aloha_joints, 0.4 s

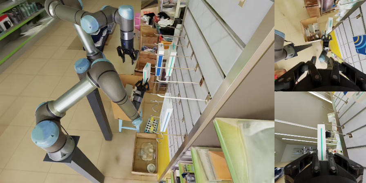R joints 120 -27 99 -107 55 23, 492 341 1184, 30 83 47, 94 -34 0, 30. L joints 58 -108 106 -88 -91 77, 372 194 1466, 0 0 -100, 95 -32 0, 60. Camera 477 -543 2009, -4 66 -75, 100 7 0
[1.010, -1.890, 1.858, -1.544, -1.582, 1.351, 0.69, 2.089, -0.472, 1.730, -1.870, 0.952, 0.396, 0.35]

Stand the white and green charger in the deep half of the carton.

[1.010, -1.889, 1.858, -1.545, -1.583, 1.350, 0.68, 2.093, -0.481, 1.740, -1.872, 0.957, 0.394, 0.00]
